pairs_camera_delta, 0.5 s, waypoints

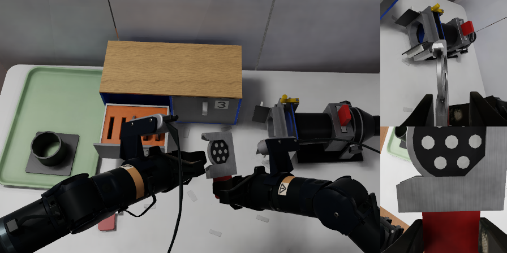R 67 109 699, -66 2 75, 75 -2 66, 40. L 6 54 653, 69 -21 69, 69 -12 -72, 26. Camera 956, 0 -45 -90

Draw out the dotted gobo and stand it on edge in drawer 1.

R: position x=-4 y=-7 z=-14 rotation rx=+2.7 ry=-2.3 rz=+0.5 grip=-40 | L: position x=-1 y=+0 z=+0 rotation rx=+0.0 ry=+0.3 rz=+0.2 grip=+1
